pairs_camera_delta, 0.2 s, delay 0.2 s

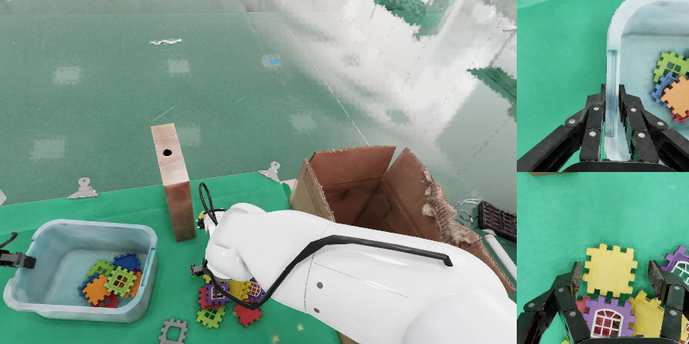R -101 234 747, -19 37 91, 95 -15 26, 71. L -468 183 621, -2 37 93, 100 4 0, 13. Camera 745, 10 -63 -77

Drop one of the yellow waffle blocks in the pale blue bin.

R: position x=-5 y=+2 z=+1 rotation rx=+0.1 ry=-0.1 rz=-0.2 grip=-29 | L: grip=-10
